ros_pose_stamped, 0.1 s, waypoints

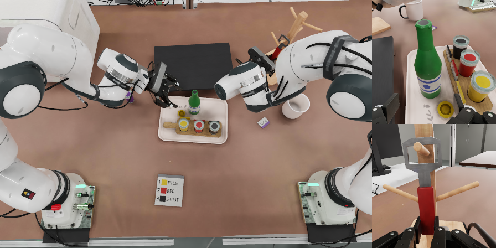R 552 -351 128, 60 -75 -29, -78 -62 0, 22. L 380 67 94, -20 -76 -62, -97 25 0, 82. Camera -96 26 1037, 35 1 -94, -1 -100 -2
right_pose: {position: {x: 0.5523, y: -0.3515, z: 0.1282}, orientation: {x: 0.722, y: -0.349, z: 0.539, w: 0.259}}
right_gripper: {position: 0.0220}
left_pose: {position: {x: 0.3796, y: 0.0668, z: 0.0941}, orientation: {x: 0.550, y: -0.711, z: 0.268, w: 0.346}}
left_gripper: {position: 0.0818}

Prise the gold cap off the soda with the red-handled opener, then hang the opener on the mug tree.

right_pose: {position: {x: 0.5497, y: -0.3495, z: 0.1299}, orientation: {x: 0.721, y: -0.350, z: 0.540, w: 0.258}}
right_gripper: {position: 0.0480}
left_pose: {position: {x: 0.3760, y: 0.0492, z: 0.0870}, orientation: {x: 0.554, y: -0.709, z: 0.267, w: 0.346}}
left_gripper: {position: 0.0815}
